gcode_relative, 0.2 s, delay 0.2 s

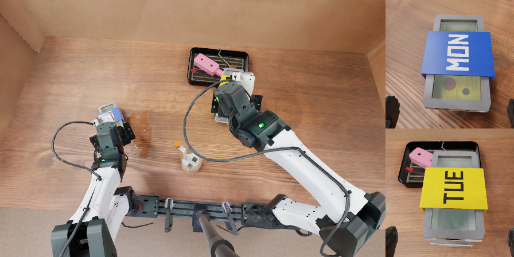R 329 -79 263, 79 -5 -61, -6 -100 0, 91. L 261 344 80, 68 38 -63, 49 -87 0, 94. Camera -19 39 858, 37 1 -93, 6 -100 1

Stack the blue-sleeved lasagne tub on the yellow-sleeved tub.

T1 G91 G1 X0.0 Y0.0 Z0.0 A0.0 B0.0 C0.0 S91.6
T2 G91 G1 X2.8 Y1.5 Z-6.5 A0.0 B0.0 C-0.2 S94.8
